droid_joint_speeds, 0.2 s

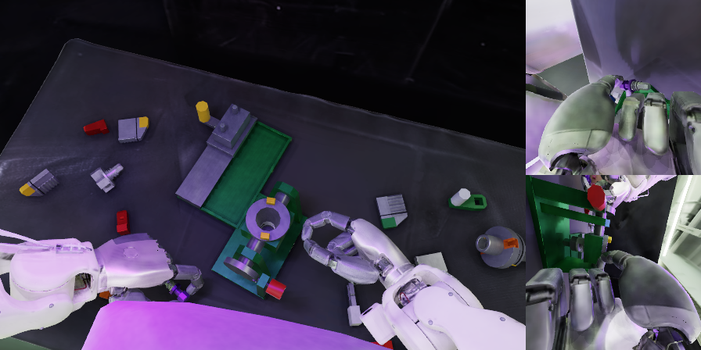R joints 71 -55 -16 105 -33 -15 7, 377 -14 130, -10 98 -16, -82 1 57, 0, tips -35 -93 188, -35 -95 192, -21 -75 99, -2 -79 92, 15 -87 82. L joints 72 -76 -26 115 -106 -14 6, 255 153 48, -20 -46 -87, 92 -39 0, 15, tips -42 86 194, -42 110 196, -20 75 102, 0 77 96, 19 83 84. Camera 187 3 796, 38 9 -92, 24 -97 0

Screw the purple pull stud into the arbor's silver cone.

[0.00, -0.01, 0.17, 0.23, -0.08, -0.46, 0.29, 0.67, -0.044, 0.086, 0.053, -0.025, -0.065, 0.034, 0.000, 0.000, 0.000, 0.000, 0.000, 0.000, 0.000, 0.000, 0.000, 0.15, -0.06, 0.20, -0.13, 0.79, 0.03, 0.66, 1.00, 0.000, 0.000, 0.000, 0.000, 0.000, 0.000, 0.000, 0.000, 0.000, 0.000, 0.000, 0.000, 0.000, 0.000, 0.000]
